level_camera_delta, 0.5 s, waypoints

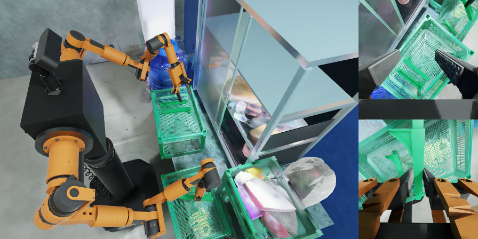R 86 1044 307, -6 99 -8, -14 -9 -99, 18. L 32 815 768, 29 93 -23, -64 1 -77, 68. Camera 1195, 0 80 60, 100 0 0

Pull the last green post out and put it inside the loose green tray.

R503599478500504515482 L500500500500500500502
